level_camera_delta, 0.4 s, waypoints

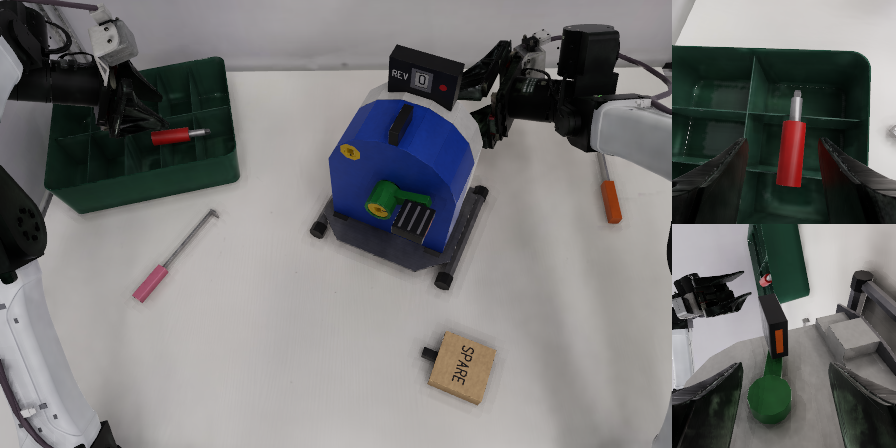R 127 555 509, -85 29 44, 25 96 -15, 64. L -302 557 535, 81 50 32, 31 10 -94, 49. Camera 703, -5 86 50, 100 5 0

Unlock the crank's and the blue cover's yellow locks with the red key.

R495487499504498502500 L500500500500500500499
